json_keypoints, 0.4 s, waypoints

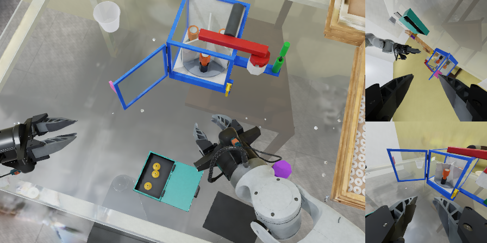R 380 -17 105, 61 65 -45, 74 -67 4, 38. L 278 259 124, 55 -83 -2, 68 46 -58, 54. Camera 123 -42 834, 32 10 -94, 30 -95 0
{"right": {"points": [306.2, -94.9, 159.1, 358.5, 2.7, 104.4, 401.5, -36.6, 106.5]}, "left": {"points": [211.7, 358.8, 126.1, 302.9, 275.9, 102.2, 252.7, 241.6, 145.0]}}

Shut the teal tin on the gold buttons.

{"right": {"points": [255.5, -151.2, 127.2, 255.8, -45.0, 64.2, 311.5, -60.0, 65.6]}, "left": {"points": [211.5, 358.9, 126.0, 303.4, 276.3, 101.8, 252.0, 241.3, 145.4]}}
